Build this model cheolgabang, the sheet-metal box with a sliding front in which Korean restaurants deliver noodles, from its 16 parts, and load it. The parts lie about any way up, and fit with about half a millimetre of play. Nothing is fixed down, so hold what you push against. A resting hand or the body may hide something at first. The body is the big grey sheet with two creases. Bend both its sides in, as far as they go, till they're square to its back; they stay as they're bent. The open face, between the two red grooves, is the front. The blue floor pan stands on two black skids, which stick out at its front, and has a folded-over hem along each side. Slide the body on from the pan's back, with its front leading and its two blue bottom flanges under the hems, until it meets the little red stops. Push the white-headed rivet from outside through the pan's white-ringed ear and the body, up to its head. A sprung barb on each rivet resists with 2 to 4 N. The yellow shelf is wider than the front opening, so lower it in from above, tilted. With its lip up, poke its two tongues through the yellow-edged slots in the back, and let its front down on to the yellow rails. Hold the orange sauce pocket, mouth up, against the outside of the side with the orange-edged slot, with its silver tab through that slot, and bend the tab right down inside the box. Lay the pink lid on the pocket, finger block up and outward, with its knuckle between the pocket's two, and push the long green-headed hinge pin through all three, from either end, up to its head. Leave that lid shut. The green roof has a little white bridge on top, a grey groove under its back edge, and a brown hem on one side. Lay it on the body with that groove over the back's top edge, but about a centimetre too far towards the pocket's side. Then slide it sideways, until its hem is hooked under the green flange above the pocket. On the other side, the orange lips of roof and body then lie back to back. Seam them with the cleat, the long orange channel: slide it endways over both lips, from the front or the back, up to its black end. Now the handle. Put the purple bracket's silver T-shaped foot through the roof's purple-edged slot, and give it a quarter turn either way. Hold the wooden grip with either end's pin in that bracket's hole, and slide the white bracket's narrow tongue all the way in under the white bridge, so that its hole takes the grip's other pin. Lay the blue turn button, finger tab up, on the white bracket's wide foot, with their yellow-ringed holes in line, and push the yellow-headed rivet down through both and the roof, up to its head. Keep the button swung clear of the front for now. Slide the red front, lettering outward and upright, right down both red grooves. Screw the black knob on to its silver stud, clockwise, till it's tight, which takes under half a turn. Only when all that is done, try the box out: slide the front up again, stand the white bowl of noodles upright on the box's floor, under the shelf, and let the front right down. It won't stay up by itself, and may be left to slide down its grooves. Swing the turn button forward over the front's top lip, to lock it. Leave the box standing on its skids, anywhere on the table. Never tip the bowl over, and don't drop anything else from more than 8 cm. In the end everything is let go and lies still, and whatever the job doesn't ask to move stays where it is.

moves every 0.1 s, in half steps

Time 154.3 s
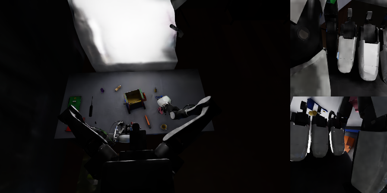C562 R536798383462592488531501405016 L474797346523577559593501463015

R504466495 L500442503
R502442496 L492436509494490492490
R502422506 L483446518486478485490
R504440512 L481468517481472482490
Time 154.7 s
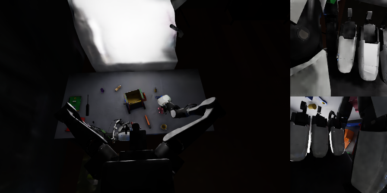C562 R536790381463592486532499405016 L473787347524579557595492471015

R506468508 L484482515477472480490
R506488505 L487490515477472480490
R500494500 L485492517479472479490
R498494501 L485496517479472479490
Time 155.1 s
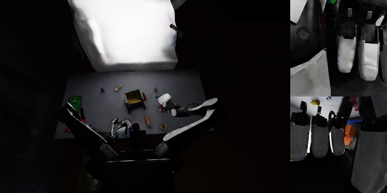C562 R537788382463592487532499405016 L470785351525584549597476492015

R500494503 L487496515479472479490
R500496503 L487494515477472480490
L485494514477472480490
L485494517480472480490
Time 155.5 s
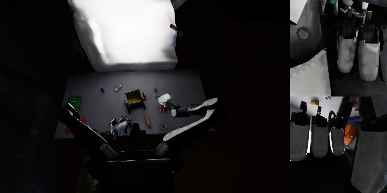C562 R536788381462592487532499405016 L467785354528587541592464514015

L485494519480472480490
L486494518479472479490
L486494518479472479490
L483496521480472480490
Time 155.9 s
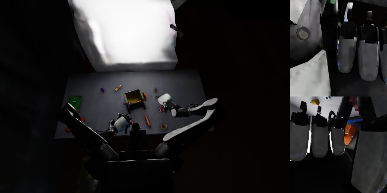C562 R536788381462592487531499405016 L464784356533588532581456537015

L481496522480472480490
L482498519480470480490
L482498519481470482490
L483502518480472480490
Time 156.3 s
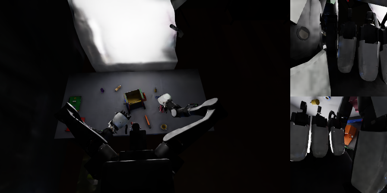C562 R536788381462592487531499405016 L461785360540588526566453559015

L483502518480472480490
L482504519480472480490
L483504521480472480490
L482506519478472481490
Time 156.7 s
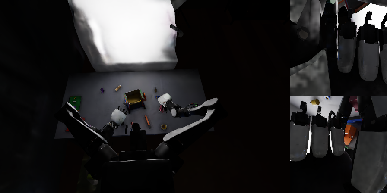C562 R536788381462592487531499405016 L458786363548585521546455576015

L482508519478472481490
L482510519478472481490
L482510519479472483490
L480510520481472482490
